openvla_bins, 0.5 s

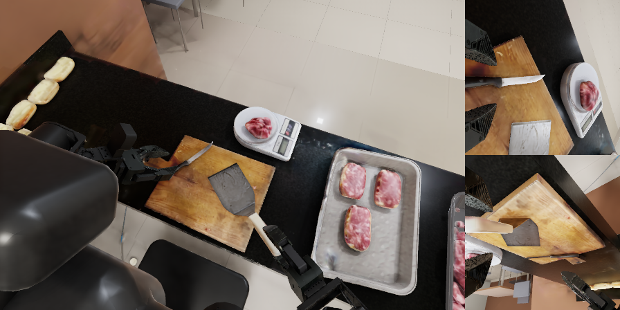R 87 197 625, -44 -40 80, -26 -80 -55, 56. L -183 19 759, 61 -6 79, 57 72 -39, 52. Camera 775, -1 -46 -89

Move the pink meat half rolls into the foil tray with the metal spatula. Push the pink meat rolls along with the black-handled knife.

133 133 117 128 128 128 153 128 119 110 128 128 128 141
